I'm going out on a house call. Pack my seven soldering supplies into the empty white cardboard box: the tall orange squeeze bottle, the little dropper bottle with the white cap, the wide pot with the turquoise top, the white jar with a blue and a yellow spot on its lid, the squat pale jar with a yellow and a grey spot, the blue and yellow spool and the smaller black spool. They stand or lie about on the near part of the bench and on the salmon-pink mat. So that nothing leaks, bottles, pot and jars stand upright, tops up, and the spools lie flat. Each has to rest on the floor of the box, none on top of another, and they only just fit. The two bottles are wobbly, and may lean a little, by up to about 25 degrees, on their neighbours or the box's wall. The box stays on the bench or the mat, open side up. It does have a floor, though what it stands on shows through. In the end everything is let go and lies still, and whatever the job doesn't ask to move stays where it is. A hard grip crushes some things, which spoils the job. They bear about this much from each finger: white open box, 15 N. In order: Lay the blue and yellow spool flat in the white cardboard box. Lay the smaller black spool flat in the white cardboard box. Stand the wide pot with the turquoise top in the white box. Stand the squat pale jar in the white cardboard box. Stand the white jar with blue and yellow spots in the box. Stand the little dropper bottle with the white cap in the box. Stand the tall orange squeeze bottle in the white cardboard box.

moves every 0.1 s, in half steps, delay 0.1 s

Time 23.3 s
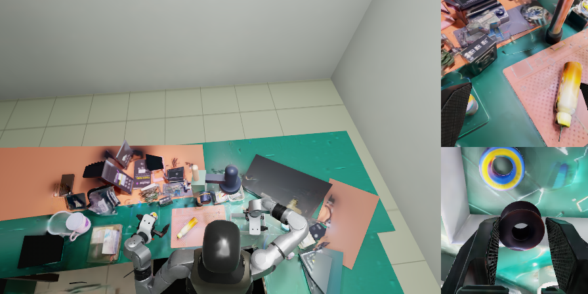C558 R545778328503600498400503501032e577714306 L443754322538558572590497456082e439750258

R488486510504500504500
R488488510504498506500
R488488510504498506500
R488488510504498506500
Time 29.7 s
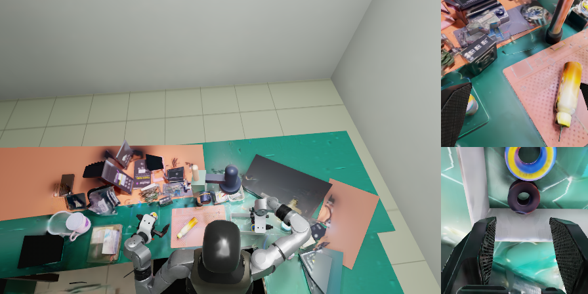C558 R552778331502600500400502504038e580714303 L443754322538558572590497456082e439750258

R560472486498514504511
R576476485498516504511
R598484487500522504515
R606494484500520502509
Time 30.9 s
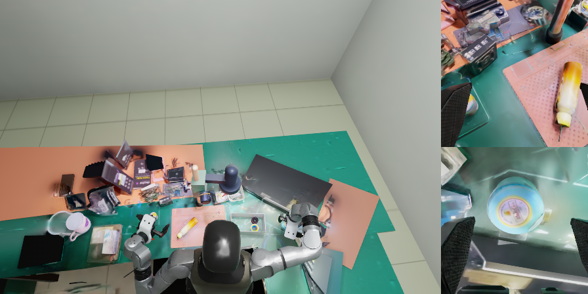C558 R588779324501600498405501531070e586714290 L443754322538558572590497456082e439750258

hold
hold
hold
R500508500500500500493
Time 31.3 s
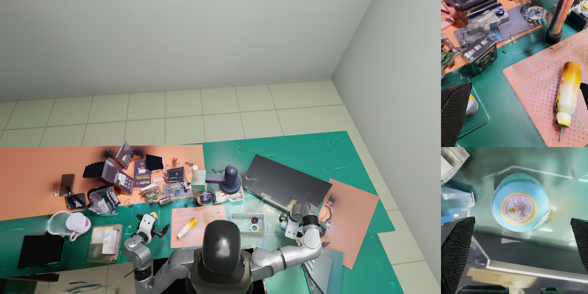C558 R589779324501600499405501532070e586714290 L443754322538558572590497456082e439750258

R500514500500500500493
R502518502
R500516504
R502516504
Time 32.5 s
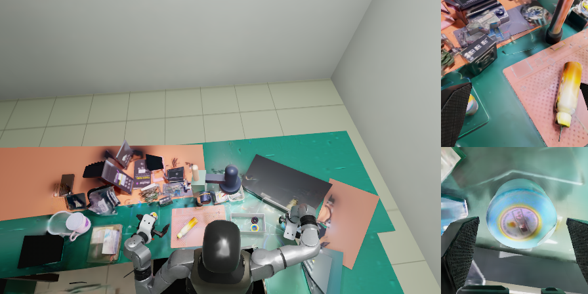C558 R589786324501600499405501532063e586717292 L443754322538558572590497456082e439750258

R502512500
R502512500
R502512500
R504510500
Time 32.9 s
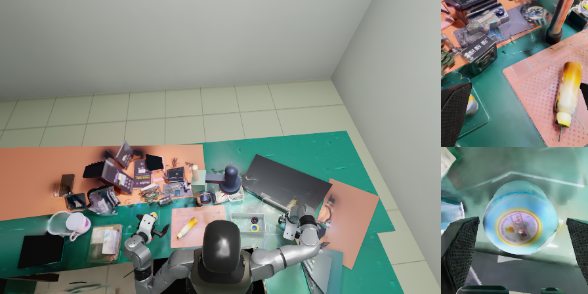C558 R589787324500600499405501532063e586718292 L443754322538558572590497456082e439750258

R504510498
R504506498
R502504498
R502504498500500500479
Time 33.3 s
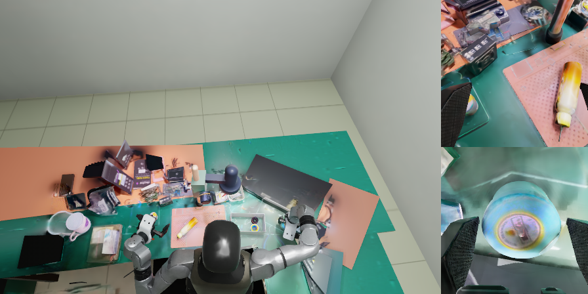C558 R589788325500600499405501532063e586718292 L443754322538558572590497456082e439750258

R502504498500500500479
R502502498500500500489
R502502496498500500491
R502502496498500500491
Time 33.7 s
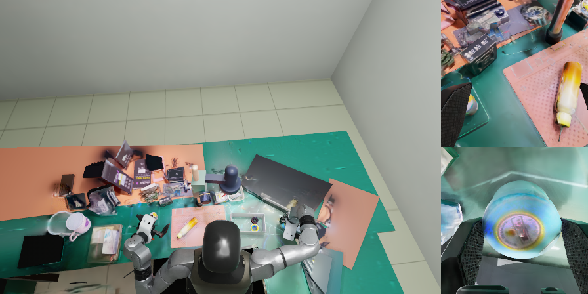C558 R589788325500600499405500532052e586718292 L443754322538558572590497456082e439750258

R502502498498502500491
R502502498
hold
hold
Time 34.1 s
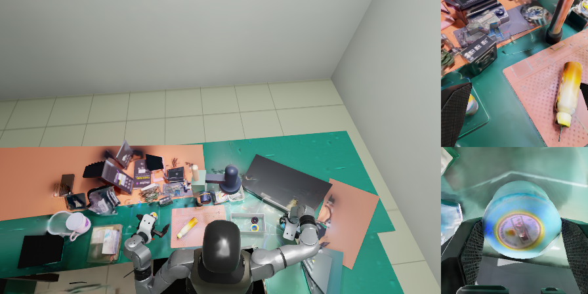C558 R589788325500600499405500532052e586718292 L443754322538558572590497456082e439750258

hold
R502502498
R502502498
R502502496
R502502498
R502492498
R502482496
R500454498500498498490
R494430500
R474426503
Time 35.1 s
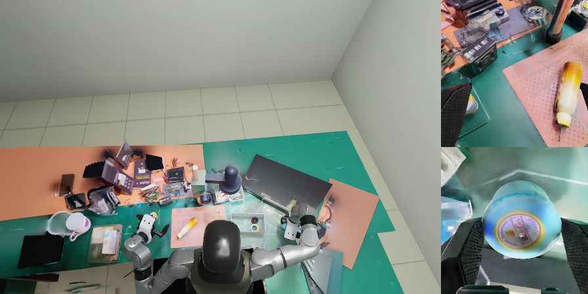C558 R590784324502600498405503532052e586716292 L443754322538558572590497456082e439750258

R458434501500496504490
R432450502500492506490
R422460499500492506490
R404476501500492504490
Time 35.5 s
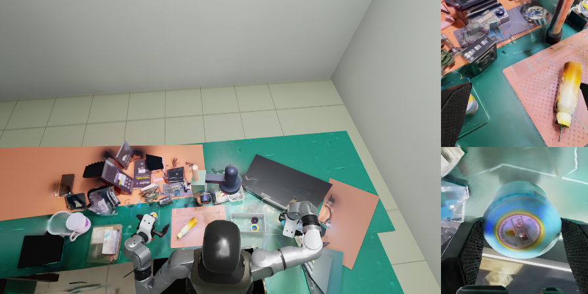C558 R585774325503600499405503530052e586712290 L443754322538558572590497456082e439750258

R386486504500492504490
R378494502500492504490
R374496502500492504490
R376496502500494504490
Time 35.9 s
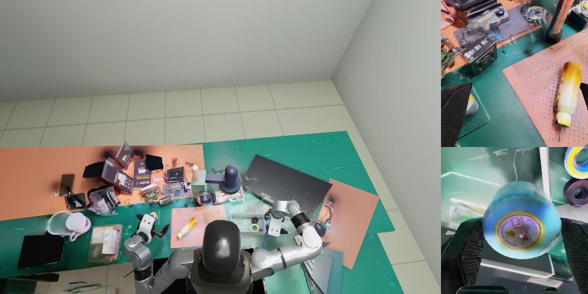C558 R566772325502600499403502523052e585711292 L443754322538558572590497456082e439750258

R376494502500494504490e476528559
R390494502500494502490e470526559
R400490507504496504490
R430488508
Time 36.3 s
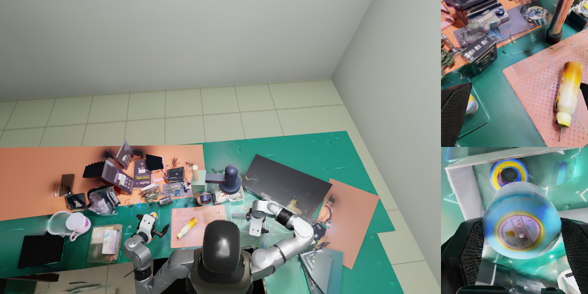C558 R547773325501600497402502519052e581715301 L443754322538558572590497456082e439750258

R452490504502500502490
R476490503
R484490503
R492492502
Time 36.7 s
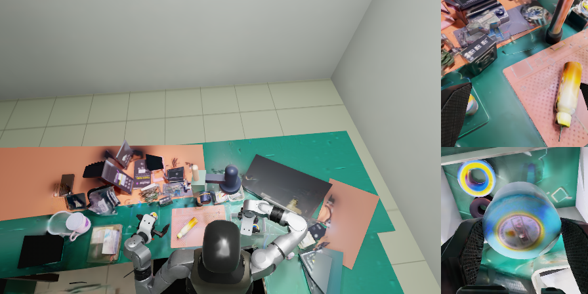C558 R538772326502600498402502518052e577717307 L443754322538558572590497456082e439750258

R492492502
R492492502
R492492502
R492492502
R494494500
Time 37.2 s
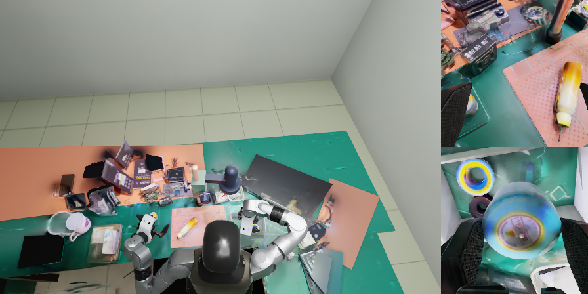C558 R538772326501600499402501518052e577717307 L443754322538558572590497456082e439750258

hold
hold
hold
hold
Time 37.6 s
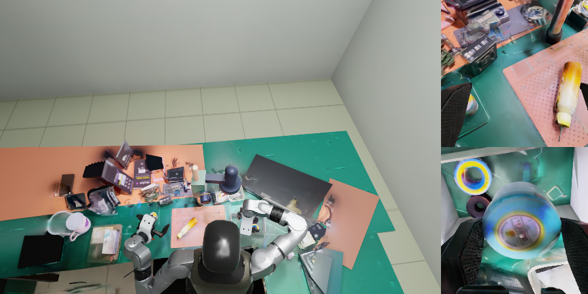C558 R537771326501600499402501518052e577717307 L443754322538558572590497456082e439750258

R502512500
R502524502500502500490
R504532502
R504536502
R504536502
R504538502
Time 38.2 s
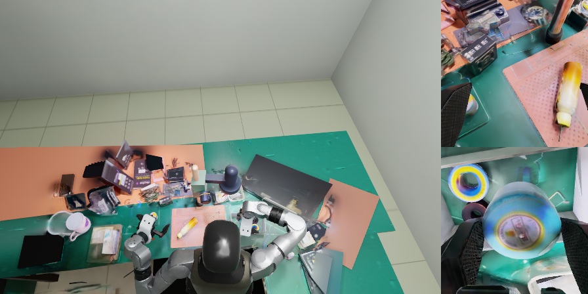C558 R537776326500600498402500518052e577719307 L443754322538558572590497456082e439750258

R506534504e496504504
R506534504e496504504
R506534502
R506534500
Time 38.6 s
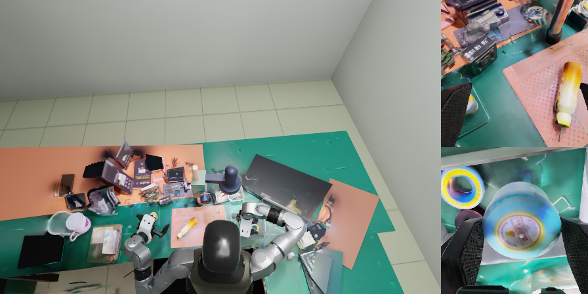C558 R537781326500600499402500518052e576720308 L443754322538558572590497456082e439750258

R506532500
R506528500
R510520502
R518514503
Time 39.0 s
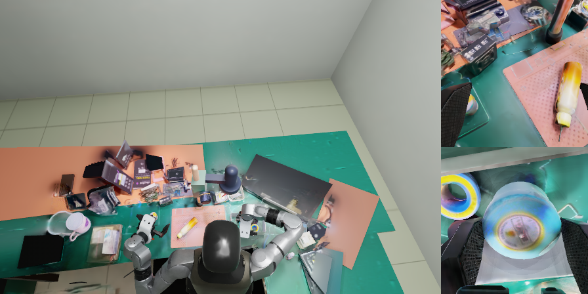C558 R537786326500600499402500518052e575723308 L443754322538558572590497456082e439750258

R520510501
R522510499
R518508499
R518508499
